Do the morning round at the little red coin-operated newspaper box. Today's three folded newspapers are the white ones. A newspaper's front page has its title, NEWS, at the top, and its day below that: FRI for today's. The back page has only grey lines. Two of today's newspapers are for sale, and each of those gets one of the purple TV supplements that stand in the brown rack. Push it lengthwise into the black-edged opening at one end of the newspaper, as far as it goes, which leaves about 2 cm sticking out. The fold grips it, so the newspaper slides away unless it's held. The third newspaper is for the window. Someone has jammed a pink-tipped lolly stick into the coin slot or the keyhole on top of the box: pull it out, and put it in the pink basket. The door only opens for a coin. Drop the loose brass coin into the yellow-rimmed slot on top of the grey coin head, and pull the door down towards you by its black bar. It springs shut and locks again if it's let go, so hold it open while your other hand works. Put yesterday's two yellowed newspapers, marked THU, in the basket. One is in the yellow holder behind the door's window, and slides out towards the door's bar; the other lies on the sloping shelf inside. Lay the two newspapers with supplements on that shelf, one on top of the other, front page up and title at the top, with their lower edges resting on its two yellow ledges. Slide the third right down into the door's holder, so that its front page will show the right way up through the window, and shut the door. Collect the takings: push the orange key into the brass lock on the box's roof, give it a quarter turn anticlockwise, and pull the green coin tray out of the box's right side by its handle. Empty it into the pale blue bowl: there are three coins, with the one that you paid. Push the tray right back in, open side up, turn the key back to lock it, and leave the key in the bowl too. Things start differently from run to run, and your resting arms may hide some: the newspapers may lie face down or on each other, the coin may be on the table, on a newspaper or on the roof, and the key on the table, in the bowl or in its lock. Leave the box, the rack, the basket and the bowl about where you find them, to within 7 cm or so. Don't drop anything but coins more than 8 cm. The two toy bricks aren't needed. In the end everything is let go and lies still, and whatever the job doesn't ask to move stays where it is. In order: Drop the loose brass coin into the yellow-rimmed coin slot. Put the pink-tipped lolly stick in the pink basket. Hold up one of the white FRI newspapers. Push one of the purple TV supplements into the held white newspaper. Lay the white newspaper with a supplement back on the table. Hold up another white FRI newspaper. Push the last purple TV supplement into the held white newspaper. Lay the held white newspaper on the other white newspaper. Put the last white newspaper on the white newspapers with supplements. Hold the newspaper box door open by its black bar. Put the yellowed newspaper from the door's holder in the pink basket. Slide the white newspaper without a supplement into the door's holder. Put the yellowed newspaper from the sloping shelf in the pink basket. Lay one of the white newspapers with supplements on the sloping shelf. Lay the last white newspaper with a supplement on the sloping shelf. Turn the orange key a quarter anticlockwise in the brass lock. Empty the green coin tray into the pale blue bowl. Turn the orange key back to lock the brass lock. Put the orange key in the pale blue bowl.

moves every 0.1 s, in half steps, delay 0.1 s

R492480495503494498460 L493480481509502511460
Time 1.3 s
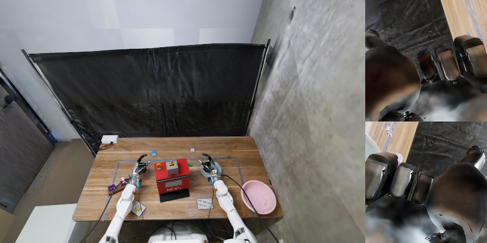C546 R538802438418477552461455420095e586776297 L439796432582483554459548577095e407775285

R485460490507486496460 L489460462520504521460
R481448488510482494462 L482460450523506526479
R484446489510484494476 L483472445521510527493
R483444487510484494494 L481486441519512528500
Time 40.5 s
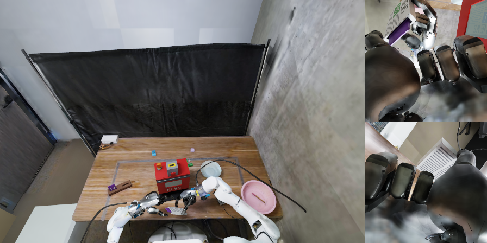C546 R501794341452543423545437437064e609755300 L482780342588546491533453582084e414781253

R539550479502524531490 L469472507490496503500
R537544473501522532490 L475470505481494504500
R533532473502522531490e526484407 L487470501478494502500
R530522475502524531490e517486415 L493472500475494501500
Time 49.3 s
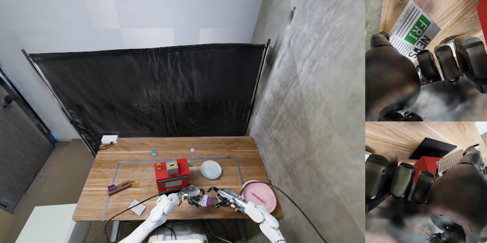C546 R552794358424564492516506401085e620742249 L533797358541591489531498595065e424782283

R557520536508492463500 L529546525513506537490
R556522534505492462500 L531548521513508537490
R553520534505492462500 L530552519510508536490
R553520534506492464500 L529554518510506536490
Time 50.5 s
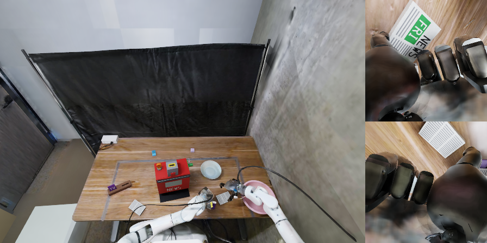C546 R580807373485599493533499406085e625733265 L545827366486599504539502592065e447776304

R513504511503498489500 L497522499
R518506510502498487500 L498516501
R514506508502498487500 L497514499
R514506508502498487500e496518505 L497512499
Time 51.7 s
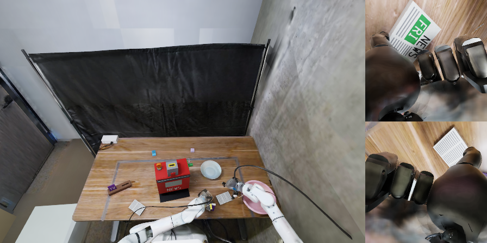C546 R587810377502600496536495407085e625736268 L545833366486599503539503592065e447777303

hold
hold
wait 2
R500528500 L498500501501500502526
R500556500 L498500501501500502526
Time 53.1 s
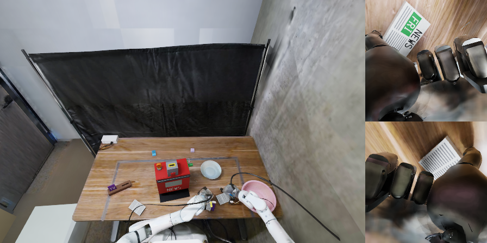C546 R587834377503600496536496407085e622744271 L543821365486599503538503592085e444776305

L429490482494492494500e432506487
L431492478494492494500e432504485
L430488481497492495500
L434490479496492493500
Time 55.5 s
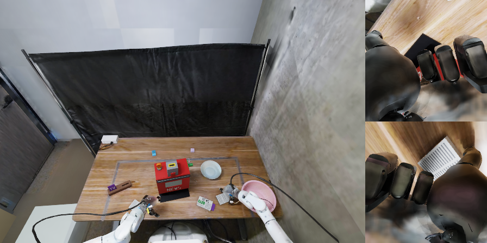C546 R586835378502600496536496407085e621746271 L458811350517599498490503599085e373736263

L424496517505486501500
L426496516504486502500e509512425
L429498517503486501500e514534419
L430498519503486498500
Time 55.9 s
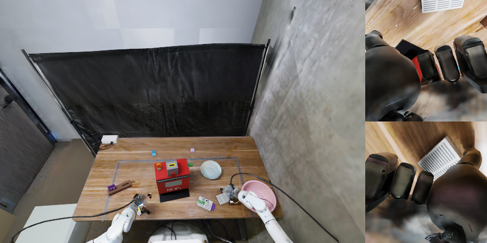C546 R586835378502600496536496407085e621746271 L444810354516599503481500598085e373732253

L428496524504486500500
L428496527504486502500
L431494529504488502500
L433494528505490501500e511516475
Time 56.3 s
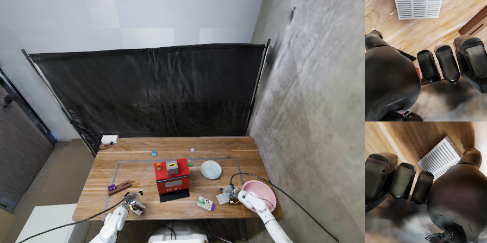C546 R586835378502600496536496407085e621746271 L432809358516599507473497596085e375735245

L433494528504490502500e510516478
L431494529504488502500
L433488536505490501500
L434490535505490501500
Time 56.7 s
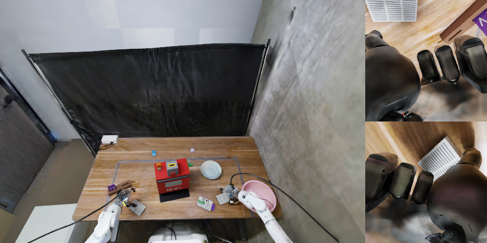C546 R586835378502600496536496407085e621746271 L419808364514598511466495594085e376737242

L431488537505490504500
L433488536505492504500
L435488536505492504500
L435488536504492502500
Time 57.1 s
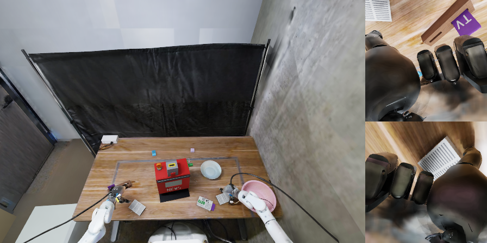C546 R586835378502600496536496407085e621746271 L404807371511598514459491591085e376737243

L435488536504492502500
L432486538505492504500
L434488537505492504500
L435488536505492504500
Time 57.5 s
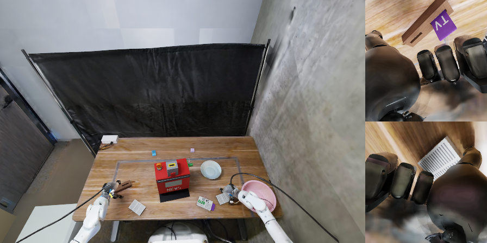C546 R586835378502600496536496407085e621746271 L392806376508598517455489589085e375737245

L462490523
L467492520501498502500
L466494521501498502500
L458492523502494503500
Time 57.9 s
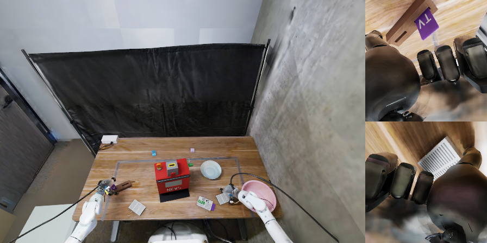C546 R586835378502600496536496407085e621746271 L383804381506598518452487587085e375737248

L479496515
L484496512
L481496511e503512505
L479496512501498502500e503514505
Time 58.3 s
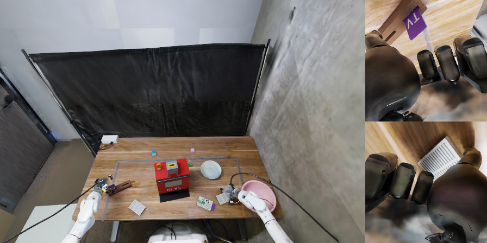C546 R586835378502600496536496407085e621746271 L378804384505598519450486586085e374737250

L486496511
L489496509
L486498508501498502500
L488498507
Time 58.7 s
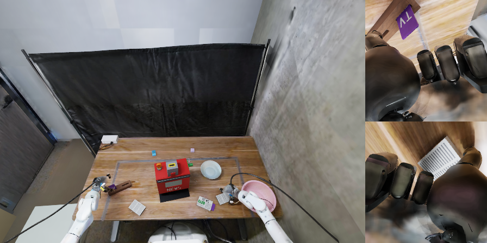C546 R586835378502600496536496407085e621746271 L375803385504598519449485585085e374738251

L489498509
L492496507
L498498504
hold
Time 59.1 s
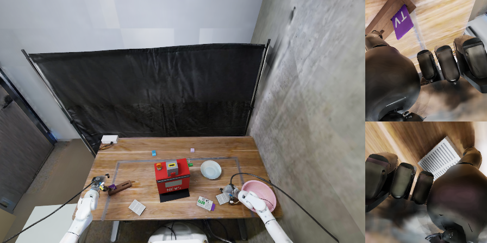C546 R586835378502600496536496407085e621746271 L373803386503598520448485584085e374738252

hold
L504498502
L504498502
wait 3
R502502499500498500460 L502526508503500501460
R502502499500498500460 L504554514505502501460
R502502499498500501460 L502574511501500502469
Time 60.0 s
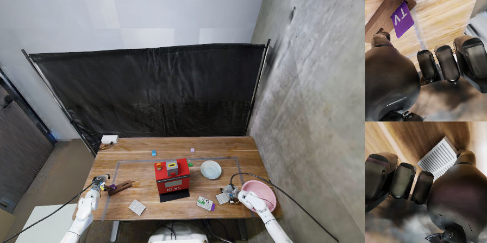C546 R586835378502600497537496407064e621746271 L374805388503597522449482584053e374739253

R502502499500500500460 L501576509498500501485
R502502499500500500460 L500544507500500500495
L497518502e507518503
Le506514499
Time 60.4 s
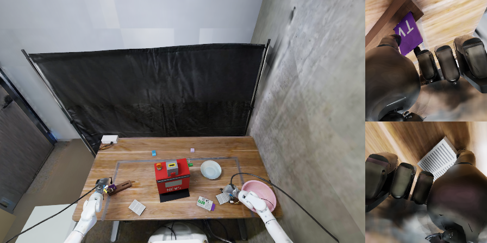C546 R586835378502600497537496407064e621746271 L374816390502597523450482585029e375742257

R501480497
R501462497
R498452504
R498464508
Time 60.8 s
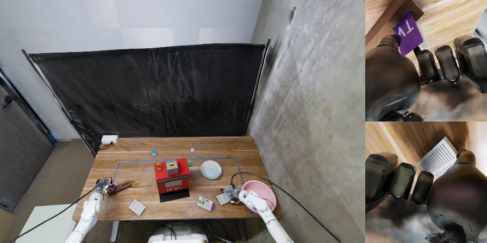C546 R587831377502600495536495407064e621744270 L374816390503597523450482584029e376743256

R497470507
R496472505
R495470508
R497474507
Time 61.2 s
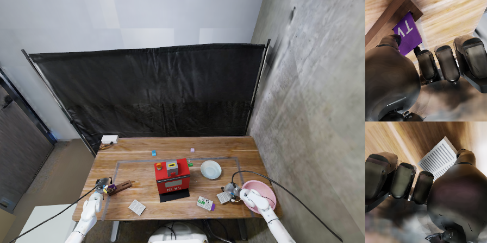C546 R587827377502600495536495407064e622743269 L374816390503597523449482584029e376743256

R496476505
R496476505
R496476505
R497478507e497506499
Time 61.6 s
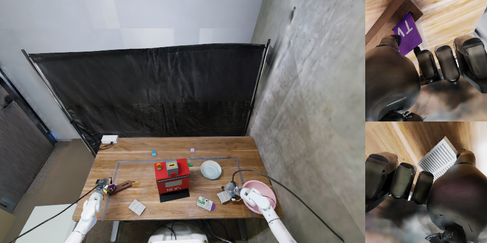C546 R587824377502600495536495407064e622742269 L374816390503597523449482584029e376743256

R496484505e497508499
R495488508
R496490509
R497490507
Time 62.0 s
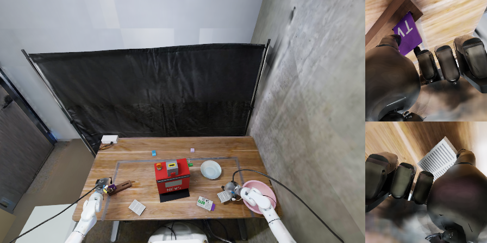C546 R587822377502600495536495407064e622743268 L374816390503597523449482584029e376743256

R497492507
R496492505
R498494504
R498496504
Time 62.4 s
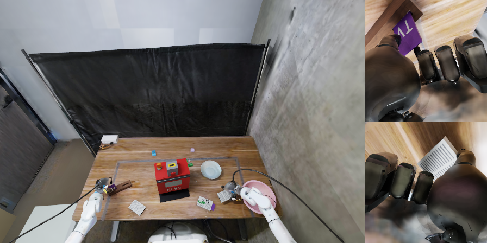C546 R587822377502600496536495407064e622743268 L374816390503597523449482584029e376743256

hold
hold
hold
hold
R483494491493500504490 L500500500500500500472
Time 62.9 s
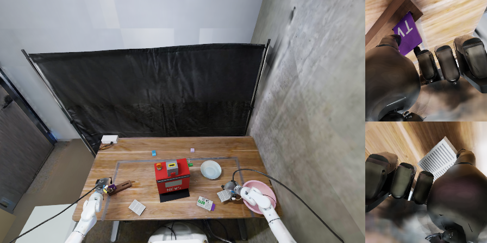C546 R587821378502600496537496407064e622743269 L374816390503597523449482584029e376743256

R464490482486500508490 L500500500500500500472
R458486481485500507490
R458486481485500507490
R455486480485500509490
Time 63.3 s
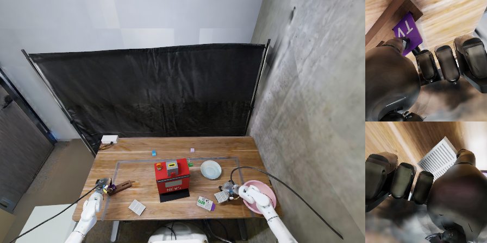C546 R580819374497599487536489407064e622742271 L374816390503597523449482584002e376743256

R458486481485500509490
R459488482485500507490e495514515 L500472500
R459488482485500507490e492518514 L500444500
R452484482486502508490 L505426501
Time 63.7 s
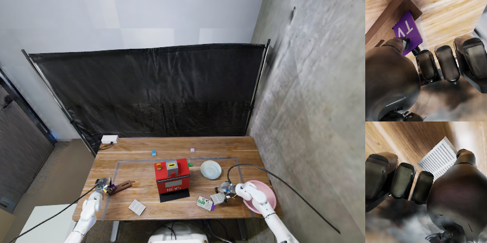C546 R570816369490596474537480409064e622742275 L374812390503597522449482584002e376742255

R455484483486502508490 L508428498502502499500
R454486481486502508490 L526440489503508493500e502498473
R456486482485502507490 L540448481504514488500e507506465
R455484480485500507490 L548456476505516485500
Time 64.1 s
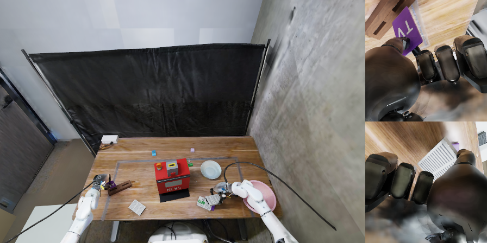C546 R562814366484593466536474411064e621744277 L377800389507597523452483586002e375740252

R456486482486500508490e491518517 L546456475506516487500
R456486482486502508490e490520515 L549460473506516487500
R454484481485502509490 L551462472505516485500
R454484481486500508490 L550464470505516485500
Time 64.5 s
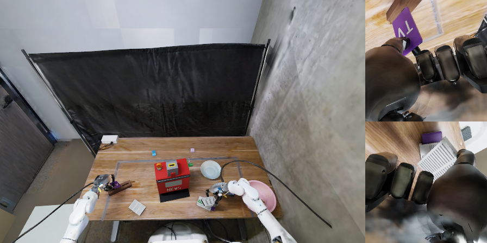C546 R554811361479588457537466413064e620746280 L387792384519595526461483591002e377742245

R455486483486502508490 L550466470506516487500
R454486481485502507490 L551468469505518485500
R455486480485502507490 L553470468507520484500
R454484481486502508490e499494522 L549470468508518486500
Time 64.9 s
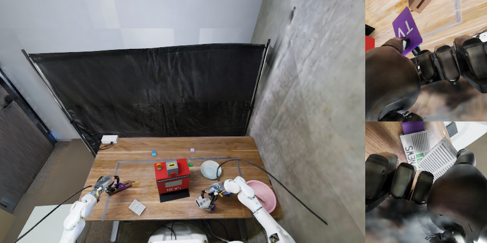C546 R545808358473581448538460417064e619748284 L399784378533591526471483594002e378743240

R454484481486502508490e500490523 L548474467505518485500
R458486481487500505490 L552474466505518485500
R455486480487500505490 L550476467505518485500
R454486481485502507490 L554478465507520484500
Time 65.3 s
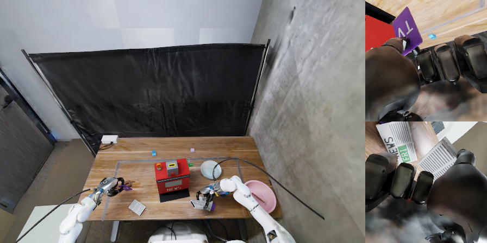C546 R535804353468574440539453421064e618748288 L411778371547584525483481597002e380744237

R454486481485502507490e496498524 L554478465507520484500
R454486481485502507490e497492525 L554482465507520484500
R456486482487500505490 L554484465507522484500
R455486480487500505490 L555486467507522484500
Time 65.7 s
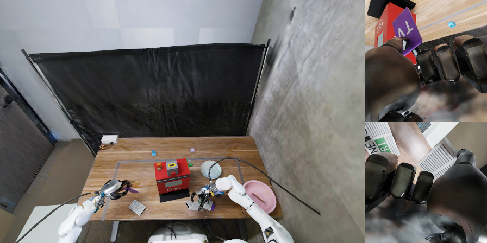C546 R527802350464567435540448425064e616749292 L420773365558578522495477597002e381745236

R453484479487502505490 L556484469507522484500
R453484479487502505490e493500523 L560484468509522483500
R453484479485502507490e494496525 L559484470509522483500e505518516
R456488482487500505490 L560486468509522483500
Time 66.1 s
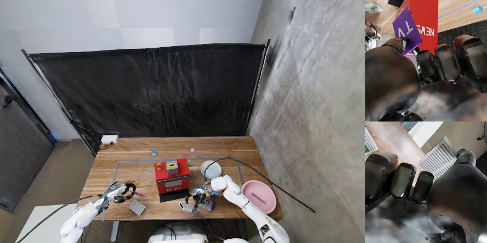C546 R517799346460558429541442429064e614751296 L432770358570570516507471595002e381746238

R455488483487500505490 L560486471509524483500
R453486479487502505490 L562486472509524480500
R454484481487502505490e487504522 L562488475510524482500
R454484478487500505490e487502524 L565490475510524482500
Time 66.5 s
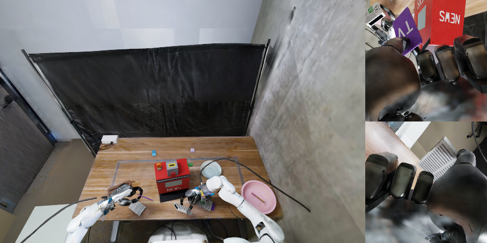C546 R508796343457550425542438434064e610754300 L444767352579560508519463591002e381750243

R456488482488500503490 L566488477510524482500
R471492487492500502490 L541494487505516490500
R489496493 L536496490504514491500
L539494488507514489500
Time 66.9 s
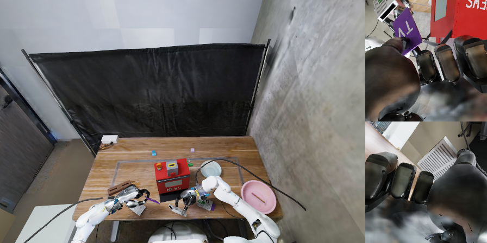C546 R502794340455544422543435438064e608754303 L455765348586552499528455585002e383755251

Re508486505 L541492487507514489500
Re510484505 L525494495504508491500
L520502498501504495500
L520510498
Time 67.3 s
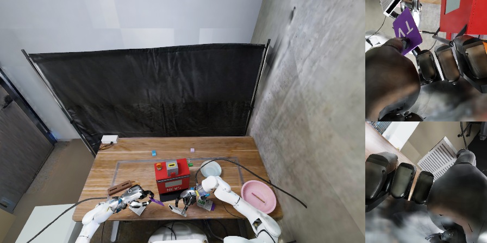C546 R502794340455544422543434438064e609753304 L461765346588547495530451582002e385758254

L520510495
L517506497501502497500
L515504498
L515504498
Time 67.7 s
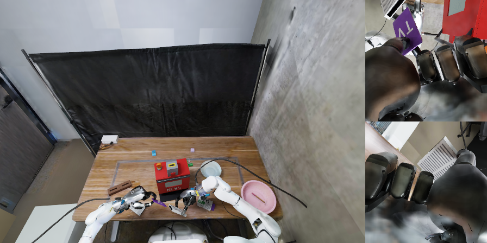C546 R501794340455544422543434438064e609753304 L464767345588546495531450581002e386761255

L515504498
Re507488503 L513504499501502497500
Re507488503 L507502500
hold
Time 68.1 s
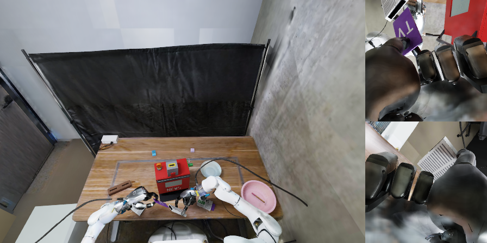C546 R501794340455544422543434438064e609752304 L466768345589546494531450581002e388762255

hold
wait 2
L511508496497502502500
L519514493494502501500
L517512494
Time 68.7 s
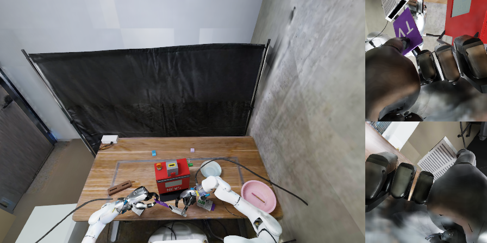C546 R501794340455544422543434438064e610751305 L467768345589546493532451581002e388763255

L515512493
L514514496
L514512496
L512510497
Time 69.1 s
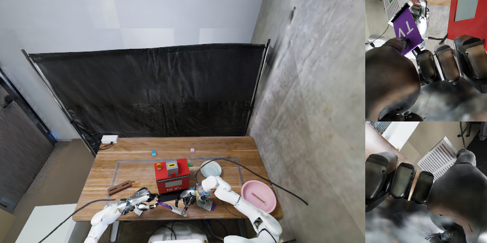C546 R501794340455544422543434438064e610751305 L470771344588546492533452581002e389764255

L513508499
L513508499
L511506498
L504504500
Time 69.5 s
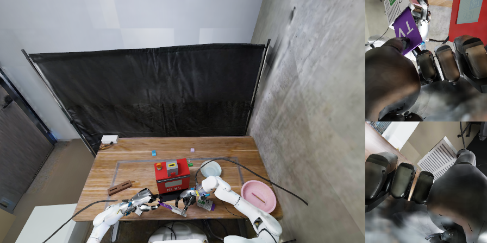C546 R501794340455544422543434438064e610751305 L472773343589546492532452582002e391766254

hold
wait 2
L520514498
L535526496
L527520495
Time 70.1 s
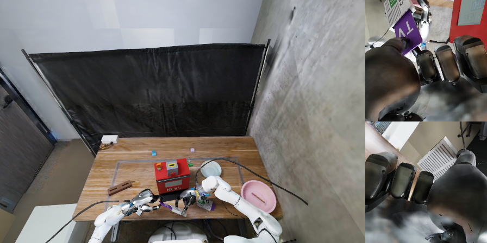C546 R502794340455544422543434438064e610751305 L476775343588546492532452581002e393768254

L522518498
L525518499
L526520496
L518514499
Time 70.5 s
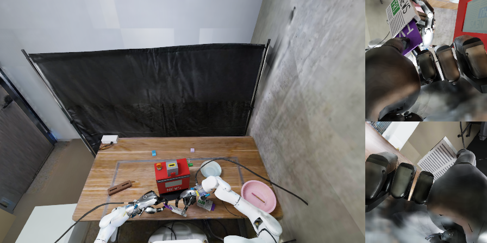C546 R502794340455544422543434438064e610751305 L480779342588546492533452581002e397771253

L513512499
L513510499
L513510499e498498504
L512510500e495498503
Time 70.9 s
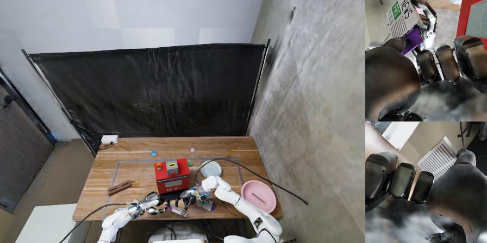C546 R502794340455544422543434438064e610751305 L483781342589546492532452581002e399772253

L512510500
L511510498
L504506500
hold
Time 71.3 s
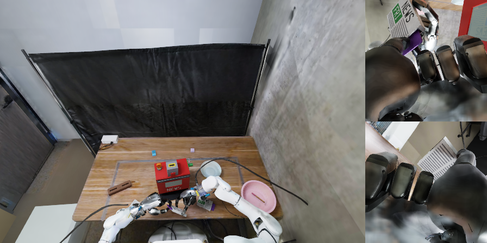C546 R502794340455544422543434438064e610751305 L485782342589546492532452581002e399772253

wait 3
L502502499500500500540
L502502499500500500540
L502502499500500500540
R500498507 L507502491501504502540
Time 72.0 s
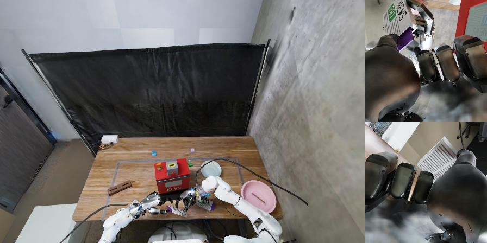C546 R502794339456543421544433439064e610751305 L484782343589545493531452582046e399773253

R498498508 L507500489501504502539
L501496497500500500521
L498498501500500500507
hold
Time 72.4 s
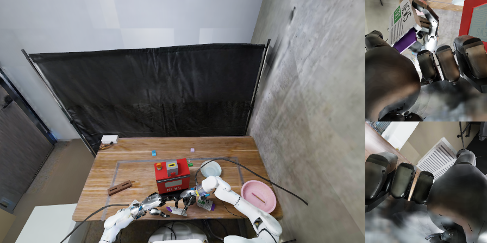C546 R501794340455544422543434438064e610751305 L486783341588546492532452581084e399772253

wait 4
L485488502
L470476504
R525514495498508508490 L462472506
R548528487497514514490 L463474504
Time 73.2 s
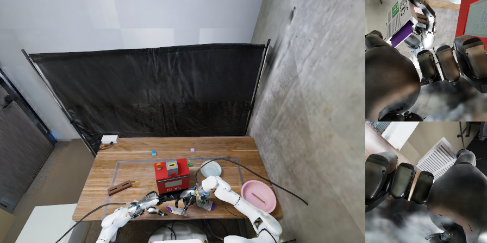C546 R502794340454543422544435438064e611751303 L481779343589545492532452582084e396770254

R564540483495520519490 L471476501491498501500
R562536486494522525490 L477478500482494501500
R548528499495524526490 L493488497477494504500
R533520508497526525490 L509494495474494504500
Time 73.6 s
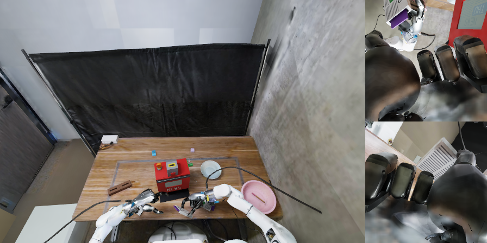C546 R512798339438533429545442433064e618746288 L476774344589545491530459586084e390764252

R513504518500526528490 L522496494475492501500
R502494522502524527490e491534450 L528498492475492501500
R488482526505524527490e486542453 L531494493475492501500
R479476531508526528490 L530492496475492501500
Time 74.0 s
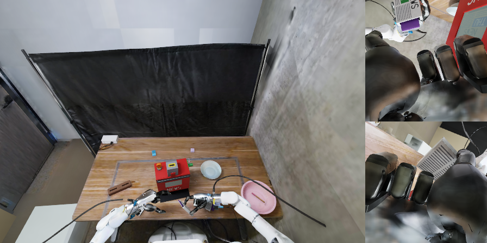C546 R513797345419519444542453422064e619749277 L480772344589543488524477594084e387759247

R475470529508526528490 L528484497475492501500
R472466524509526527490 L524478497477492500500
R471464517511528526490 L518468499477492500500
R470462509511526526490 L511462503477492500500
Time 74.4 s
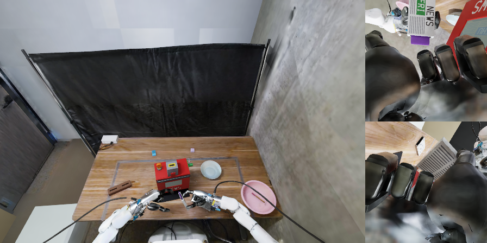C546 R508791351409509460535466413064e616755270 L485769345590541486519493598084e385756244

R472462500510526524490 L501456506479492501500
R475462497512528523490 L494454506482492501500
R479462485513528522490 L495474503492496502500
R482464478512528523490 L497492499
